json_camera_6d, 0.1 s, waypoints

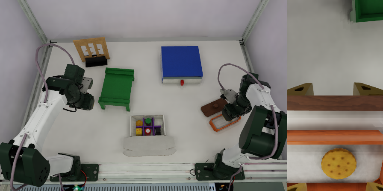R 402 89 979, 1 49 87, 91 -37 20, 44. L -246 36 904, 5 26 96, 99 14 -9, 31. Camera 954, -1 -50 -87
{"right": {"position": [0.402, 0.089, 0.979], "rotation": [-0.419, -0.792, 0.444, 0.908, -0.369, 0.199], "gripper": 0.044}, "left": {"position": [-0.246, 0.036, 0.904], "rotation": [0.161, -0.956, 0.247, 0.985, 0.143, -0.092], "gripper": 0.031}}

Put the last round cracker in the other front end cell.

{"right": {"position": [0.404, 0.100, 1.002], "rotation": [-0.421, -0.791, 0.444, 0.907, -0.372, 0.196], "gripper": 0.044}, "left": {"position": [-0.246, 0.036, 0.904], "rotation": [0.161, -0.956, 0.246, 0.986, 0.143, -0.088], "gripper": 0.031}}
